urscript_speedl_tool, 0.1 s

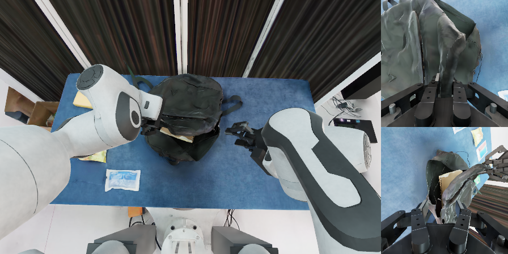R 153 610 206, -54 77 33, -66 -64 40, 50. L -96 674 277, 33 94 7, -23 15 -96, 11. Camera 834, 2 93 36, 100 -2 0

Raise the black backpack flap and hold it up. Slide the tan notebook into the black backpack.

speedl(in_tool([0.000, 0.000, 0.000, 0.00, 0.00, 0.00]), a=5) # right
rq_move(104) # right
speedl(in_tool([-0.003, 0.018, 0.032, 0.24, 0.05, 0.02]), a=5) # left
rq_move(254) # left
